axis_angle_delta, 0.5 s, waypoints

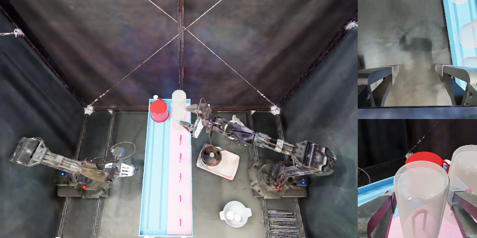R 210 -3 381, 40 89 -20, 91 -41 1, 56. L 44 273 83, 36 -28 -89, -17 -96 23, 62. Camera -208 -7 1213, 43 2 -90, 1 -100 -1

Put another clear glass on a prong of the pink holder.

right position: 0.0 0.0 0.2; rotation: -0.97 0.25 0.04 0.6; gripper: 6.3
left position: 0.0 0.0 0.0; rotation: -0.36 -0.21 -0.91 0.1
